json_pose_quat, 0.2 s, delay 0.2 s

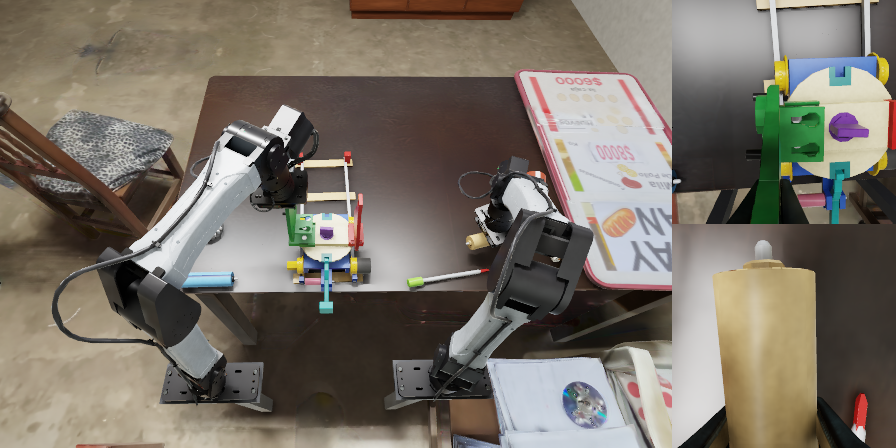R 323 -418 64, 5 -25 -97, -97 -25 1, 36. L 320 84 234, 29 -5 -96, -3 -100 5, 8. Camera -98 -2 843, 51 -2 -86, -2 -100 2
{"right": {"position": [0.323, -0.418, 0.064], "rotation": [0.082, 0.786, -0.605, 0.098], "gripper": 0.036}, "left": {"position": [0.320, 0.084, 0.234], "rotation": [0.025, 0.989, -0.013, 0.145], "gripper": 0.008}}

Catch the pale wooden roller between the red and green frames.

{"right": {"position": [0.318, -0.303, 0.134], "rotation": [0.090, 0.913, -0.371, 0.143], "gripper": 0.000}, "left": {"position": [0.317, 0.088, 0.211], "rotation": [-0.002, 0.992, -0.011, 0.128], "gripper": 0.000}}
